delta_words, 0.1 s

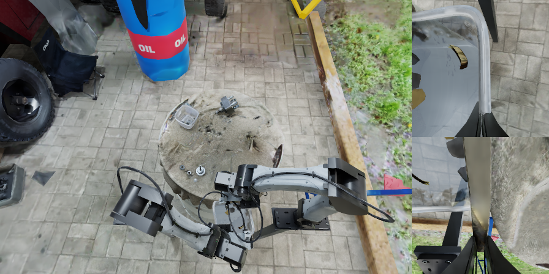R 162 840 196, 22 98 3, -7 -2 100, 11. L 86 905 67, 39 89 22, 8 21 -97, 2. Camera 891, -1 88 48, 100 1 0

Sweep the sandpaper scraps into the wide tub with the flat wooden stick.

R left 12 up 12 away 34 tipnear 1 cw 1 tipleft 4 close 11 L right 0 tipaway 0 close 2
